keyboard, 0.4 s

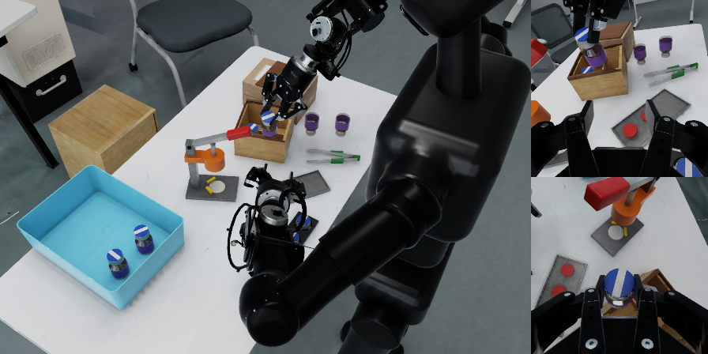R 18 869 980, -50 85 -17, -60 -20 77, 37. L 38 908 824, 10 38 92, 95 24 -20, 61. Camera 1068, 1 75 66, 100 -1 0

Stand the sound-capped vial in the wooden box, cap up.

R> a22 f15 w86 k7 e31 j4 x5
